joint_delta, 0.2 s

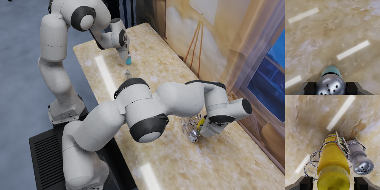R joints -11 36 2 -95 18 112 82, 619 -270 134, -24 35 -90, -83 -56 0, 52. L joints 7 21 15 -135 -42 157 134, 477 431 86, 18 -11 -98, -50 -87 0, 37. Camera 117 -565 1082, 25 52 -82, 90 -44 -1

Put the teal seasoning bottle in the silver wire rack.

R500500500501500500500499 L498500500501502499497492
